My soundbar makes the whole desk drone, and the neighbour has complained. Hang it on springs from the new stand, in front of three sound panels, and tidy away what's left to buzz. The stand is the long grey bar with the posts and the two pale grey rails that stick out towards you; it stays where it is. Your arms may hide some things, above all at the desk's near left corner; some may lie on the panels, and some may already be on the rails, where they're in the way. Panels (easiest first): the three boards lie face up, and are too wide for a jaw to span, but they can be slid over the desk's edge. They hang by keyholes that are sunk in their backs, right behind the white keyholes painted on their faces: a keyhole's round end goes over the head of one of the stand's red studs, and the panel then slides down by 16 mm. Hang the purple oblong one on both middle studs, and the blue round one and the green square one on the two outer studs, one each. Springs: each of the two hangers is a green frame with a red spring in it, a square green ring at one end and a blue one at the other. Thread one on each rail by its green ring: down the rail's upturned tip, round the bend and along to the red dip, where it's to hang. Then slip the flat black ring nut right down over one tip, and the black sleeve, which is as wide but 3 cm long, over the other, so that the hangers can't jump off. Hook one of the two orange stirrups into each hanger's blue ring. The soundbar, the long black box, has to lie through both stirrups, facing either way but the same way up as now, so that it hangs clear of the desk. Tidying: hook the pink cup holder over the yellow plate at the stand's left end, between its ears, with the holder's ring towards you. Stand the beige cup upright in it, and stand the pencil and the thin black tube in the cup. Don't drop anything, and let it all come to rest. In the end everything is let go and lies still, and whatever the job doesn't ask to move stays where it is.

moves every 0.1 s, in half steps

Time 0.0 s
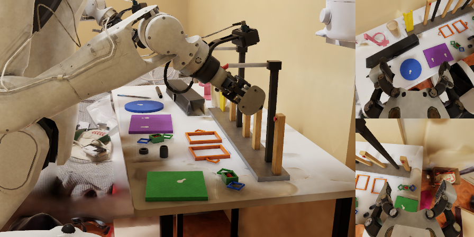C517 R541561474578560518525498403121e421553444 L472555640578558477472500404120e358518610

L504508500e505504504
L519532497498504505500e519516514
L537564489495508512500e542532531
L555588484496512518500e563542543
L564604479501516522500e578544551
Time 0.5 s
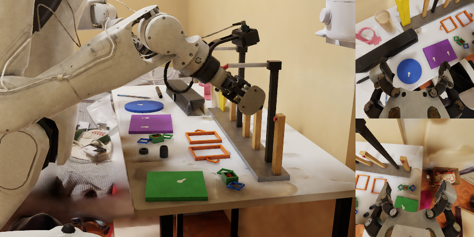C517 R541561474578560518525498403121e421553444 L479569638570566472466496406120e367524616

L566610479506520527500e592540555
L561608487509522529500e597530556
L553598501517520532500e599518555
L541584516522518531500e591508548
L530566525522516527500e578500542
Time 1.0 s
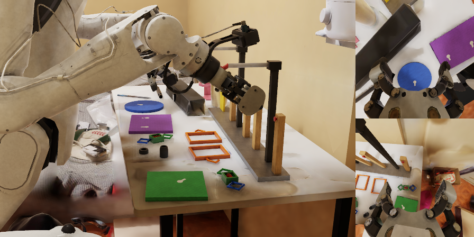C517 R541561474578560518525498403121e421553444 L490594638544586473452497412120e388529628

L519546531521512521500e560496531
L510526522514506513500e536496519
L508508510505502504500e516498509
L502502504
hold
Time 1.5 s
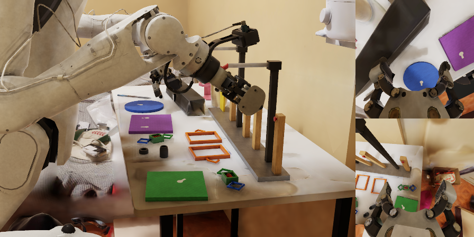C517 R541561474578560518525498403121e421553444 L492599642537590478449500414120e395529632

hold
hold
L500500500501500502460
L500500500501500502460
L502500499500500500460e499476523
L502500499500500500475e499470528
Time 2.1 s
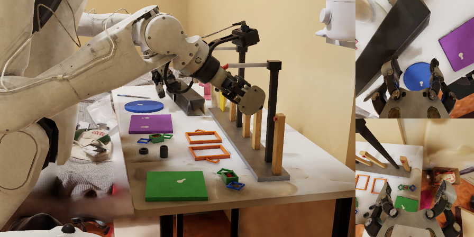C517 R541561474578560518525498403121e421553444 L493599642537590478449500414073e395527634

L493534504501502502487
L491564500500500500495
L490566499
L494552497e514494508
L487528501e503476521
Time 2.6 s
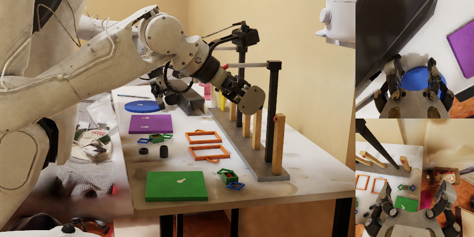C517 R541561474578560518525498403121e421553444 L491611643537590478449500414065e396526635

L474512507
L456504511
L444500515
L436502521e461454521
L441502517e470452524
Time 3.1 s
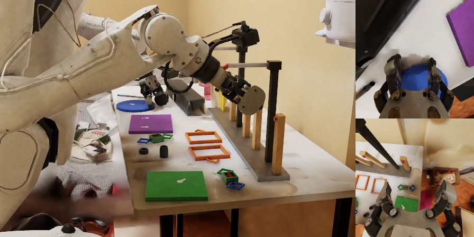C517 R541561474578560518525498403121e421553444 L480611646537590478449500414065e389519638

L447502516
L467502507
L476500506
L478500505
L476500506e494472515
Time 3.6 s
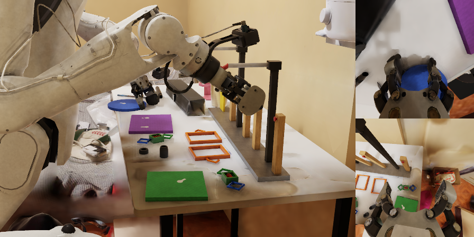C517 R541561474578560518525498403121e421553444 L473612648537590478449500414065e385514640

L481500506e500470516
L482502505
L485502501
L488500502
L490500503
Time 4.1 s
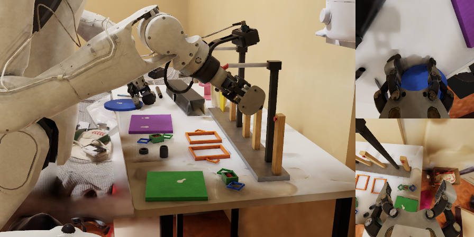C517 R541561474578560518525498403121e421553444 L469612649536591478449500414065e384510642

L490500503e502484508
L490500503e503482510
L491500500
L496502497
hold
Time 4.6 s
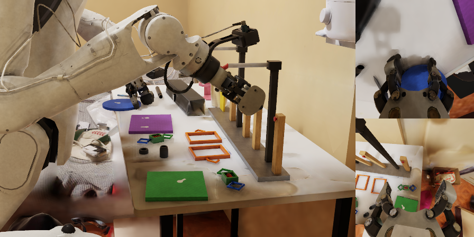C517 R541561474578560518525498403121e421553444 L467612649536591478449500414065e383507643

hold
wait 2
L508470498
L513442495
L497444479515504499500
L471464459528504501500
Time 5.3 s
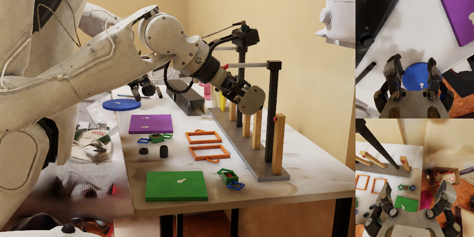C517 R541561474578560518525498403121e421553444 L468603647536592486449507415065e380503643

L449484444530504501479
L447494449532504501479
L445500455532502501487
L446502459532502501500
L442504466532502501500
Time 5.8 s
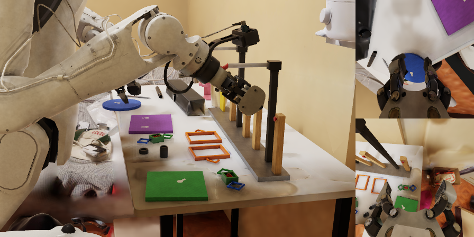C517 R541561474578560518525498403121e421553444 L456601639537592515447534423045e367499636

L442506470532504501500
L442510477531504499500
L442512482530502497500
L439516488530502493500
L441518492529504491500
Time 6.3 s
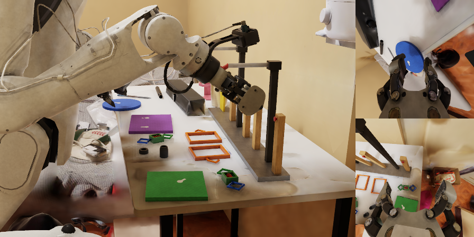C517 R541561474578560518525498403121e421553444 L444603637543580542447560440045e361499630

L437524498528506489500
L441526505526506486500
L457522501515502494500
L465522503511502494500
L475514509515506485500
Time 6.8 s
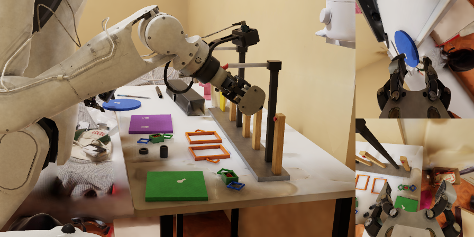C517 R541561474578560518525498403121e421553444 L434606638554565553453576455045e357501624

L466520509514506488500
L477516504508502493500
L484512504505502493500
L489510504506504490500
L484512504506502494500
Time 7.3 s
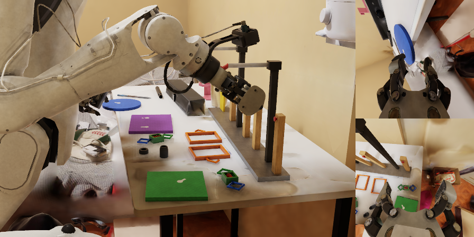C517 R541561474578560518525498403121e421553444 L429609640561556556458583462045e355504619

L488510502504502495500
L490506503504502495500
L490506503504502495500
L492506502504502495500
L490508503504502495500
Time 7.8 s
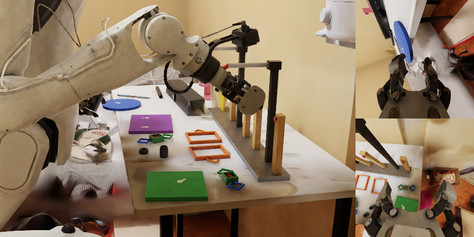C517 R541561474578560518525498403121e421553444 L427611641565551557461586467045e355507617

L494506501e488508475
L496504500e490504478
L496500502
hold
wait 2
L512502514
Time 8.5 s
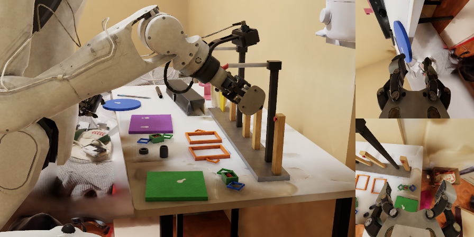C517 R541561474578560518525498403121e421553444 L427611641565550557462586467045e354508614

L523504526
L532500528501500497500
L526500522
L518500515
L517500514
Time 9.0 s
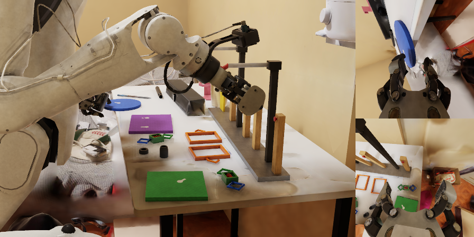C517 R541561474578560518525498403121e421553444 L432612646565550557463587467045e356509616

L514502513e500506496
L513500511e499506494
L509500509
L509500509
L509500509
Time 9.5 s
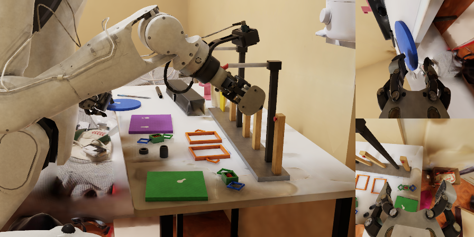C517 R541561474578560518525498403121e421553444 L434612648565550557463587467045e356511616

L509500509500498500500
L511500508
L507498505500500500495
L504498503500500500495
L503498501500500500492
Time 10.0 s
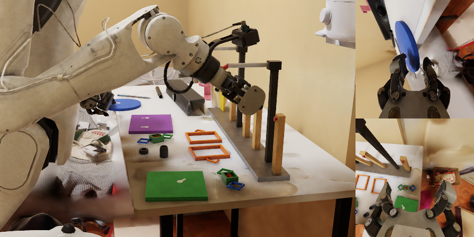C517 R541561474578560518525498403121e421553444 L435612649565550557463586467040e357511616

L501500502500500500492
L501500502500500500492
L501500502500500500492
L503500501500500500492
L503498501500500500492
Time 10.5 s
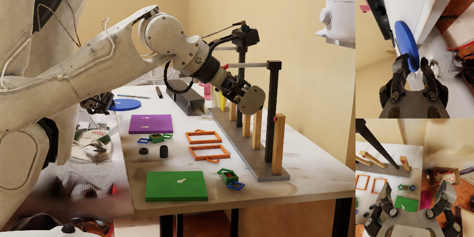C517 R541561474578560518525498403121e421553444 L435612649565550557462586466027e357511616

L503498501499500498492
L500500500499500498492
L500500500500500500492
L500500500501500502495
L500502500500500500495
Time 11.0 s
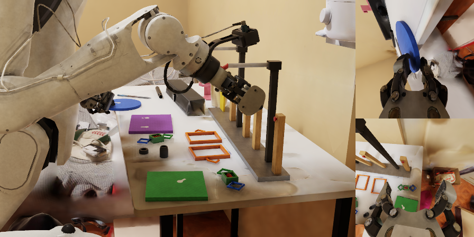C517 R541561474578560518525498403121e421553444 L436612649565550558463587467023e357511616

L499502498500500500506
hold
hold
hold
R477498508501486493460 L499488498503500496490
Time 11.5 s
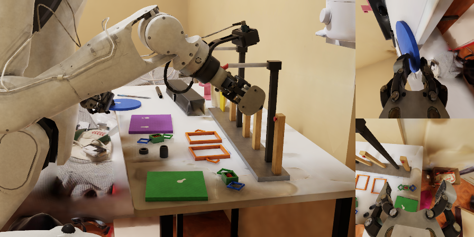C517 R540560475578559520527498404115e420553443 L436612649565549558464587467022e356511616

R453496519501472486460 L500474500507500492490
R437502519501466486460 L498462501509500488479
R436504517501466486460 L498456501511500487481
R440502515501468486462 L499444498511502487485
R442502516500468488476 L503432496513504486487
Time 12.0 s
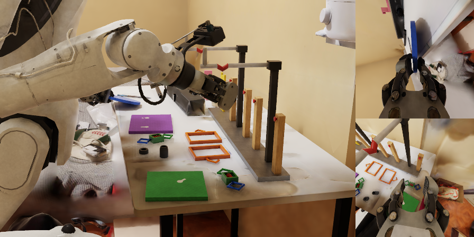C517 R526559481576547545554494416046e404547434 L437600649571536561473593476011e354508614

R462502510501478493490 L501452497509502491490e476484470
R465498510501478493500 L512460480507514492490e479484475
R455494518500470488500 L524454464507528492490
R466500509499480494500 L520466473504522495490
R466500512499478494500 L521470468505524497490e494482501
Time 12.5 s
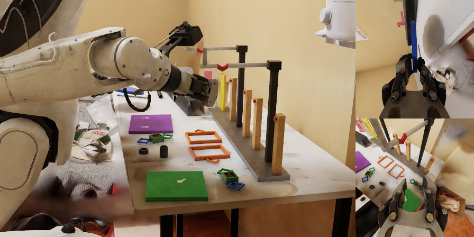C517 R517558485568540561570489430041e398541427 L441590642582528550476596485011e351503612

R455492522501466490500 L531462453506532494490e494480501
R471500509500480496500 L517474472504520495490
R474498510498480496500 L520472473504522495490
R460490522498468492500 L529464457506534494490
R454486525498462492500e522458436 L534456449508540493490e500478512
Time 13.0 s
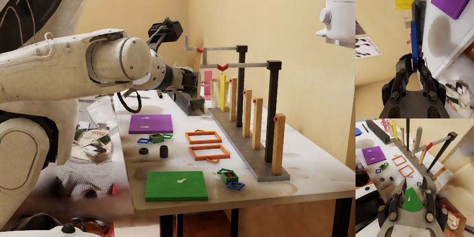C517 R507555490552536578585483450041e399536420 L447583631593523528477597496011e350499615

R455488527497462495500e535450426 L531456449508538493490e497480506
R453488530494460497500 L530456454510536492490
R455486534495460498500 L530456451509538491490
R463478536495460498500e573450437 L530456451509538491490
R466474537494462501500e590434432 L529456450507538492490e504488511
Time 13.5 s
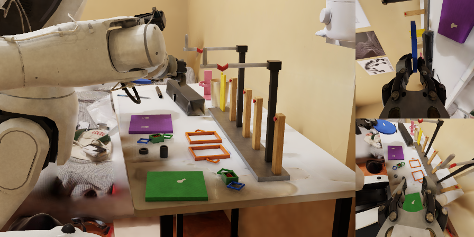C517 R496550499523538590597481483041e412526406 L455572618599516496485598509011e352494620

R467476539487462505500 L528454448509538491490e501492506
R470474541486462508500 L530454454509536491490
R478468544485464510500e621452479 L528454451508538489490
R486468544482466512500e620474502 L528452451509538488490e510500515
R495468544478470514500 L527454449509538488490e505506504
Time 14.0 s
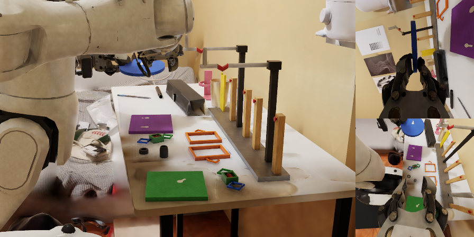C517 R488544510489550586598494516041e439516400 L461562604593509464498598519011e355492625

R500462550480474518500 L530452454509536488490
R506464549479480521500 L529454452509536488490
R510468547479484523500 L528454451509538488490e521510521
R511474544478488526500 L525454450508538486490e517518514
R512480543476492527500 L528452455509534484490
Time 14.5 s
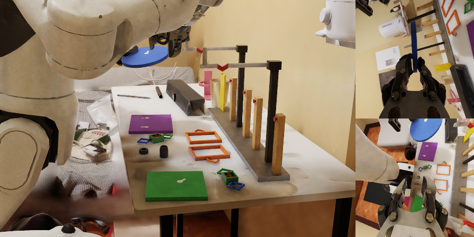C517 R488537521464560571593522529041e466516414 L467552592577505437514596525011e360495630

R512486539476496527500 L524456453510536485490
R512490539477498529500e573458554 L523456451512538484490
R512496534475502530500e564452547 L521460452512538484490e539520529
R516502530474504528500 L520460450512536484490e540526523
R512504530475504530500 L523462455511534483490
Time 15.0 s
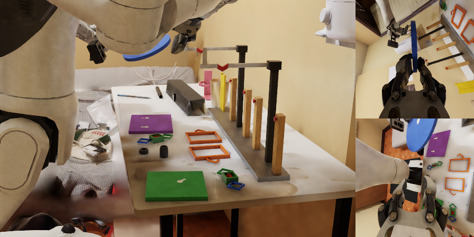C517 R490536530447562558583552520041e481509427 L472542580554504416534590526011e370498638

R510506531476506531500 L521466454512536484490
R508504518486504517500e527464524 L516474455513536486490
R504502507e515456499 L514478456515536485490e567516530
R505502497 L514482458515536485490e568520524
R503502496 L516484464514534483490
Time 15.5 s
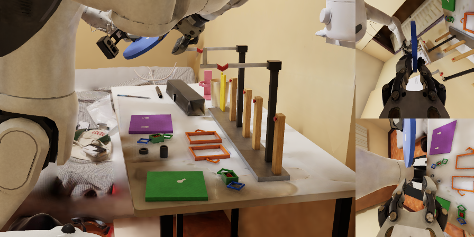C517 R491537533442561554578562514041e486504433 L475537568527510404552582523011e387501647

L516494466516534484490
Re507462492 L512500468518534483490
Re509454491 L511508471521534484490e561542499
R504502495 L512512473521532484490e556560485
L515514473516528484490
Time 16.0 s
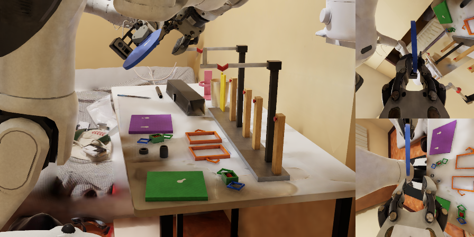C517 R491537533442561554578562514041e487498432 L477540561500525403568571518011e403507649

L513518479516522487490
Re505470497 L512518484513518491490
Re505464497 L508516489511514491490
R504502495 L507514492508510493490
L504510495507508496490
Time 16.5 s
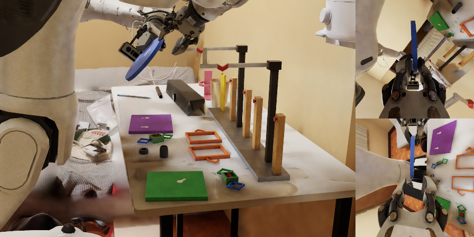C517 R491537533442561554578562514041e488494431 L478545558489535407575565516011e412515646

L503508496507508496490
Re502476499 L503508496505506497490
Re504472500 L503508496505506497490
L503508496505506497490
L503506496505506497490
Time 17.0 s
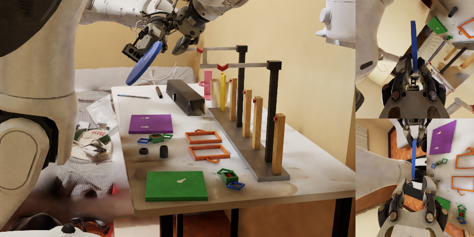C517 R492537533442561554578562514041e488490431 L479547557485540410577562515011e415516644

L501504497
hold
hold
hold
R483510511496504502500
R470518521495506503500
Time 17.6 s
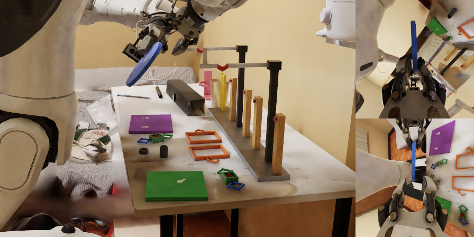C517 R490538534443561555577562511041e489491431 L479547556484541410577562514011e416517644

R469516515
R475516512496500502500
R480518513
R480518513
R486512508
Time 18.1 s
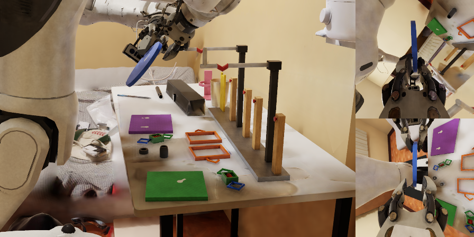C517 R485541538443561554577563509041e489492433 L479547556484541410577562515011e416517644

R488510507
R489510506
R488512507
R488512507
R486512508
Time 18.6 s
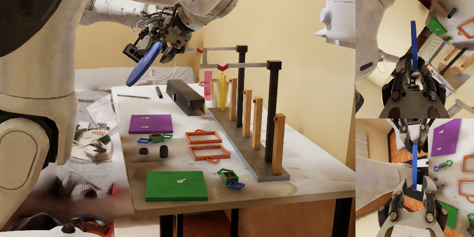C517 R483544539443561555577563509041e489493433 L479547556484541410577562515011e416517644

R489510506
R495506503500500500460
R496502502500500500460
R497502499498500501473
R497502499498500501490
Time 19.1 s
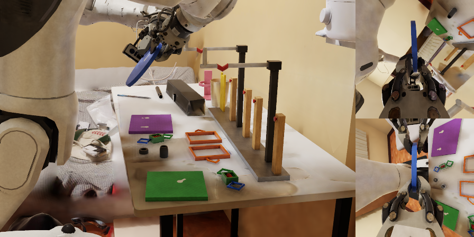C517 R483544540443561555577563509011e489493434 L479547556484541410577562514011e416517644

R497502499500500500490
R497502499500498500490
Re501492502
hold
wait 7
L502500499500500500522
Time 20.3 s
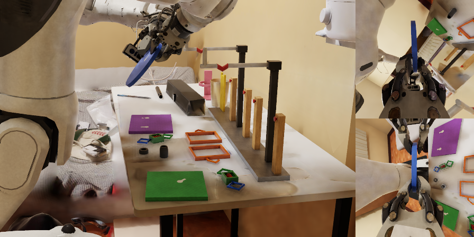C517 R483545540443561554577563510011e490493434 L479547556484541410577562514012e416517644

L503500501500500500522
L501500502500500500518
R503498501
hold
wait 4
L503492519
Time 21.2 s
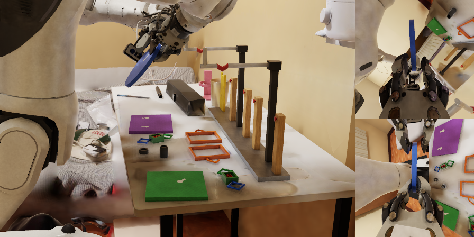C517 R482545540442561554577563510011e490493434 L479547557484541410577562514031e416516644

L506484536
L511484540
L508490523
L508492518e502476512
L506492519e503472514
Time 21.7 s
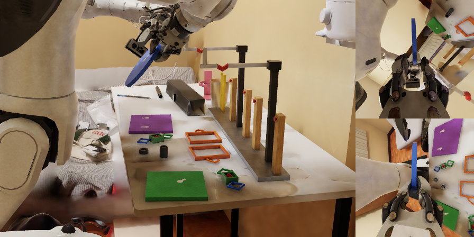C517 R482545540442561554577563510011e490493434 L480544564484541410577562514031e416511647

L505494522
L504494516
L505496513
L504496511
L503496510
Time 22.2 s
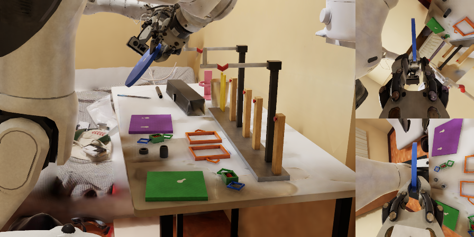C517 R482545540442561554577563510011e490493434 L481543567484541410577562514031e416508649

L503496510
L503496510
L505496509e504484507
L503496505e503486505
L502500504
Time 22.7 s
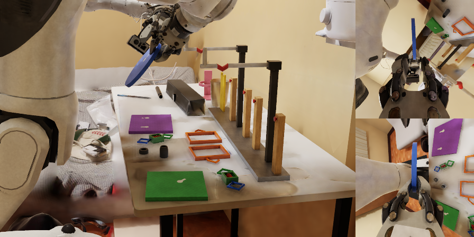C517 R482545540442561554577563510011e490493434 L481542569484541410577562514031e416506650

hold
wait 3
L501498497496498502500e499502498
L500496496492494511500e495504498
L498494492488486525500e489508497
L498492492485480535500e482510496
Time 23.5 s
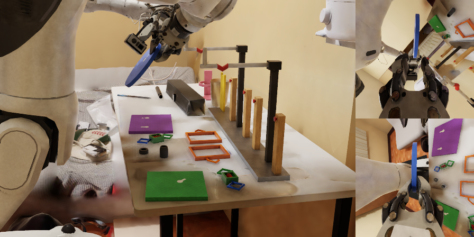C517 R482545540442561554577563510011e490493434 L481540568486534407568571515031e415507649

L499490494480474547500e477512496
L502490499475470557500e474514494
L504492503470470567500e468516492
L506494511470468574500e466516492
L506498519465468578500e459512493
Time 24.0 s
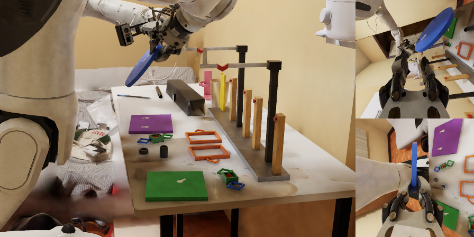C517 R482545540442561554577563510011e490493434 L482536568501504400514599504031e408510648

L507502530463470582500e457510492
L506508540460474586500e456510490
L505510550456476586500e453506489
L502514558454476582500e450502489
L498518563454478578500e450498489
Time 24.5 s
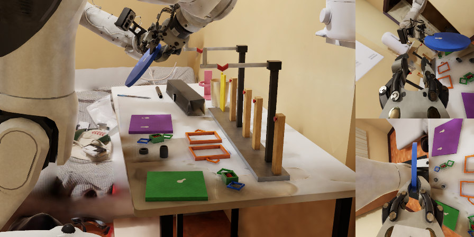C517 R482545540442561554577563510011e490493434 L485537580532476408446575462031e397511645

L495520569453482572500e453494489
L491522571453482567500e456492490
L488520570455484559500e458490491
L487520567458486548500e464490492
L488518561464488538500e471490493
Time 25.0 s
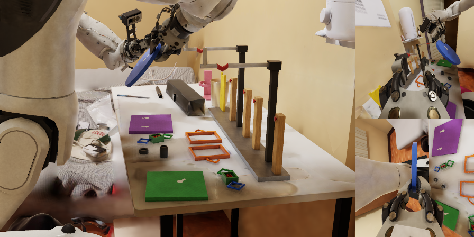C517 R482545540442561554577563510011e490493434 L483540598559465427428518433031e387509643

L487516551472490532500e476490493
L487512539479492523500e479492495
L492508523486494512500e489496497
L496504509496498505500e496498497
hold
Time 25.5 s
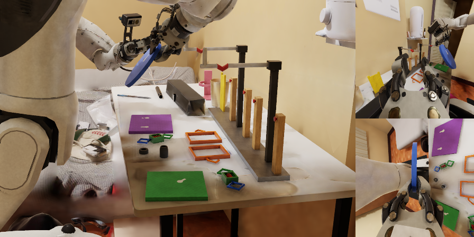C517 R482545540442561554577563510011e490493434 L481542605567464435430499428031e383508642

hold
hold
hold
L500500500500500500540
L502500499500500500540
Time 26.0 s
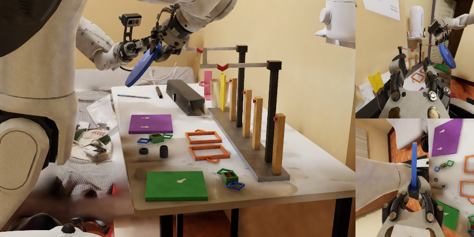C517 R482545540442561554577563510011e489493434 L481542605567465435430499428053e383508642

L502500499500500500540
L502500499500500500537
R498506488 L501498497500500500526e490512490
R495512475 L501498497500500500512e488514486
R497506449487500493490
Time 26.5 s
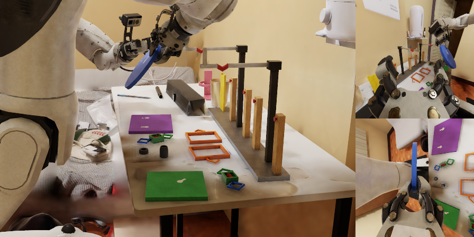C517 R482546536443563553577563508011e488492431 L481542605567465435430499428099e382509641

R501498431475498488490
R508484427470496482490
R508482427469496481490
R504486454482496487490
R506488453480496488490 Le491512489
